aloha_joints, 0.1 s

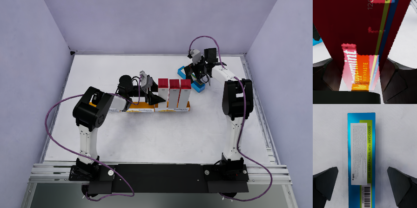R joints 5 129 98 -19 -24 -24, 545 -201 61, 55 45 -70, 63 -78 -2, 91. L joints -25 118 56 67 66 -4, 352 -24 149, -1 -100 0, -100 1 0, 52. Camera -160 6 960, 49 1 -87, 0 -100 -1
[-0.430, 2.064, 0.982, 1.161, 1.149, -0.064, 0.57, 0.089, 2.257, 1.712, -0.335, -0.413, -0.422, 1.00]

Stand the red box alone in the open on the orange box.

[-0.435, 2.090, 0.984, 1.192, 1.137, -0.064, 0.49, 0.108, 2.331, 1.727, -0.263, -0.391, -0.401, 1.00]
